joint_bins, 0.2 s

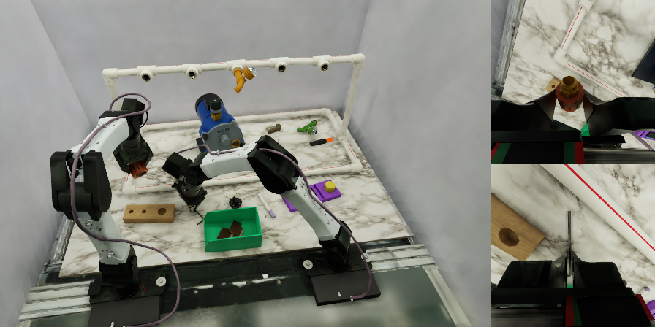R joints 58 134 102 -34 10 21, 278 124 17, 36 26 -90, 59 -81 0, 5. L joints -9 90 78 -54 -18 -35, 346 290 168, 43 26 -87, 51 -86 0, 52. Camera -425 22 886, 71 -9 -70, -12 -99 0

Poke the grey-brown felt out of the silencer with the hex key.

128 123 137 115 128 128 0 126 119 115 137 133 137 31
